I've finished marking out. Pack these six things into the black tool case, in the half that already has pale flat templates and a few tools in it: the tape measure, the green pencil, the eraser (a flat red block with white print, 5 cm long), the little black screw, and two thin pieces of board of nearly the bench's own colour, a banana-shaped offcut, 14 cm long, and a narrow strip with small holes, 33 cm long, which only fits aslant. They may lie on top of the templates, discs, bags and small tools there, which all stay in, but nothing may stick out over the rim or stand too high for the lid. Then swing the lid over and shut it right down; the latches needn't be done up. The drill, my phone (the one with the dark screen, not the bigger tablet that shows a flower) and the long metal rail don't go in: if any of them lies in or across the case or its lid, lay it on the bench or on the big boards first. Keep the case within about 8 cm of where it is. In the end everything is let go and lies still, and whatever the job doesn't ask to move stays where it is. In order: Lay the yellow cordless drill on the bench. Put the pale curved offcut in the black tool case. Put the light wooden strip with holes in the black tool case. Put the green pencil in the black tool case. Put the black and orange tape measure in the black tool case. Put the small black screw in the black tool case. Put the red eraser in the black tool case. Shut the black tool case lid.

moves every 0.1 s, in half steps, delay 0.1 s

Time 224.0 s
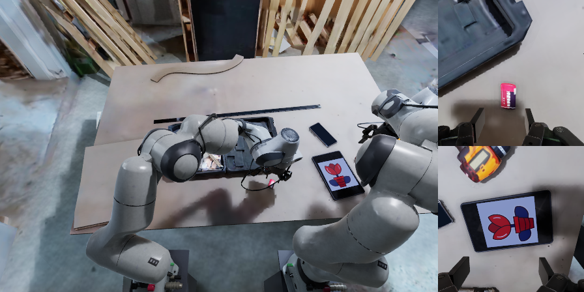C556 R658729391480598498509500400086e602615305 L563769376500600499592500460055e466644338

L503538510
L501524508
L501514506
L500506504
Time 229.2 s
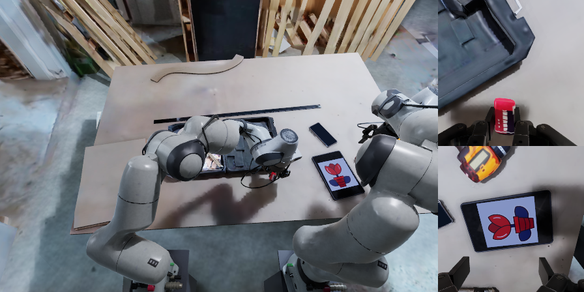C556 R658729391480598498509500400086e602615305 L561767386501600503591500458027e464645339

L322442554492502503490
L318466550490502503490e413428467
L325476547490502501490e423438467
L338476548492504499490
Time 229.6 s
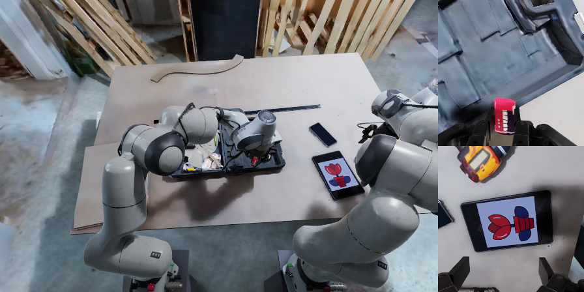C556 R658729391480598498509500400086e602615305 L539761399499600502591502459027e453638338

L342474552
L344472554
L344472556
L344472558
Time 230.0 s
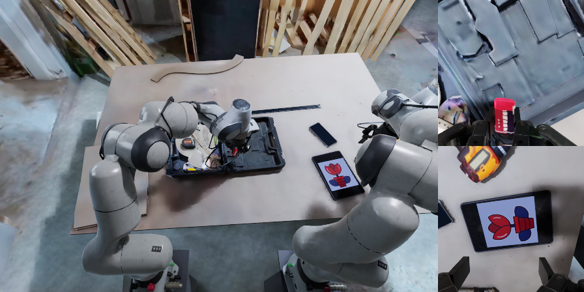C556 R658729391480598498509500400086e602615305 L513759413498600501591502458027e441634337

L346472558
L348472557
L353472559e462482481
L357470563e467488487
